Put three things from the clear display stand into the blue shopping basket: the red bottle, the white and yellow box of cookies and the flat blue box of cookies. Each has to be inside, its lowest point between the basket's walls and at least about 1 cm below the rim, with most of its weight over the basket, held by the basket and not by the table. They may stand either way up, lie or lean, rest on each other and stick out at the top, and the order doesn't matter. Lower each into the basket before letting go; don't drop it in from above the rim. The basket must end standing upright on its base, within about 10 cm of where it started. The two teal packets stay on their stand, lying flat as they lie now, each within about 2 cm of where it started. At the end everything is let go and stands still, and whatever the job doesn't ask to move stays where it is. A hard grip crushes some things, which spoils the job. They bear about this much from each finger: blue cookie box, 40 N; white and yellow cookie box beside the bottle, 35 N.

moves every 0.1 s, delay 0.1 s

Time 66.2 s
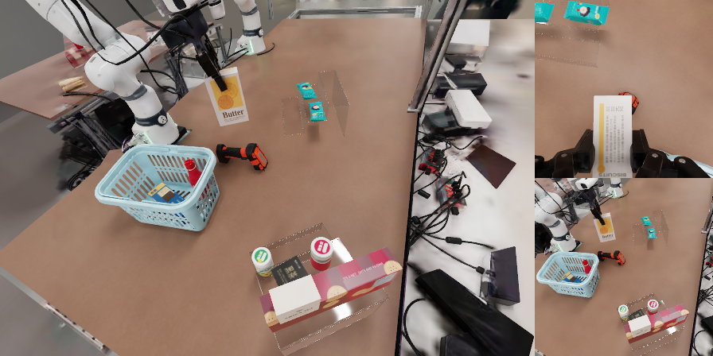C547 R458578408524597504515500401032e335494460

R463493464497498500500
R469494468
R468493467498498499500
R466494467498498500500
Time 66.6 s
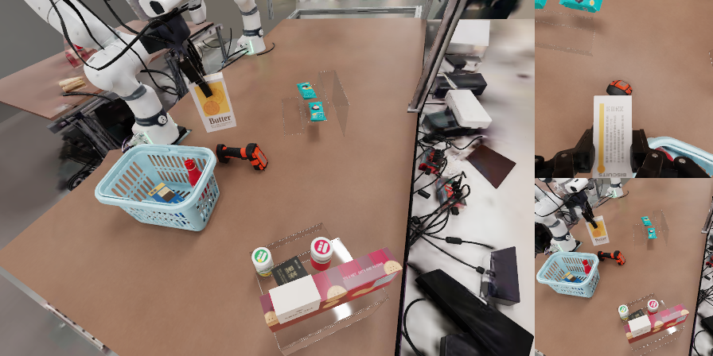C547 R449577401524597504516500401032e330496462

R462494463497498500500
R469494468497498500500
R468494467497498500500
R466494466497498500500
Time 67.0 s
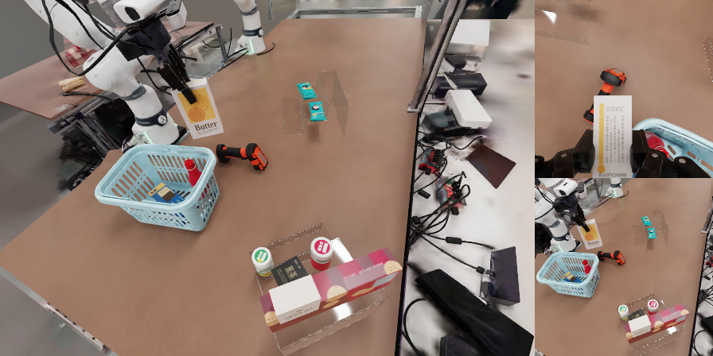C547 R439577394524597504518500402032e326498464

R462494462497498500500
R468493467
R467492466
R465491464498499500500
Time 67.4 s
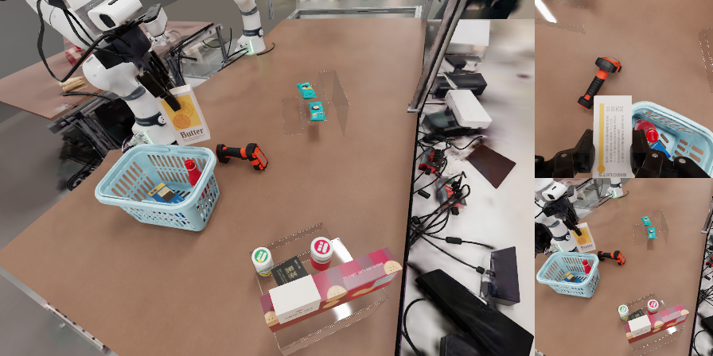C547 R430577387525597504520499402032e323500465

R461491460498498501500
R467491463
R466492462497499501500
R465493461497499501500
